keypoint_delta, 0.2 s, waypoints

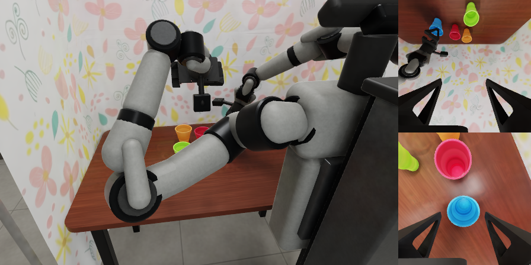R 130 477 847, -29 95 13, 40 0 92, 89. L -12 205 633, -12 63 77, -99 -1 -15, 89. Camera 586, 0 51 86, 100 0 0

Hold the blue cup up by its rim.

R499510499501501502501500501
